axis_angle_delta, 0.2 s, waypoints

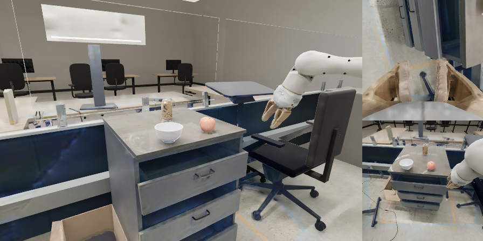R 459 -166 101, 41 8 -91, 89 -26 38, 38. Camera 51 634 350, 75 -60 -28, -62 -78 1

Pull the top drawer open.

position: 0.3 1.1 -0.9; rotation: -0.53 -0.81 0.24 1.8; gripper: 3.8
